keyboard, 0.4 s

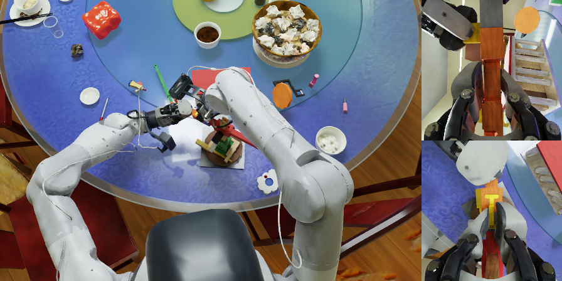R -35 937 452, -31 93 21, 56 -1 83, 6. L -73 973 481, 97 -12 21, 15 99 -9, 19. Camera 1139, -1 93 36, 100 1 0

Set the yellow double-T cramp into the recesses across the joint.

R> z15 L> x19
